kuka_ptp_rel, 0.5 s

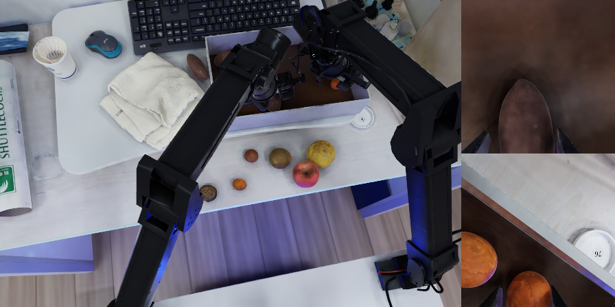R joints 16 132 119 -78 24 70, 447 -242 80, 5 -41 -91, -80 -56 21, 33. L joints -39 139 133 -59 3 -35, 433 -72 90, 23 -32 -92, -11 -95 30, 47. Camera 73 93 821, 31 -6 -95, -18 -98 1

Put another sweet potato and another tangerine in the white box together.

R: PTP_REL {A1 2.78, A2 -2.52, A3 2.87, A4 -4.67, A5 -0.44, A6 -0.94}
R: GRIP(34.4)
L: PTP_REL {A1 10.69, A2 -6.43, A3 3.63, A4 -6.51, A5 0.00, A6 -10.97}
L: GRIP(48.0)
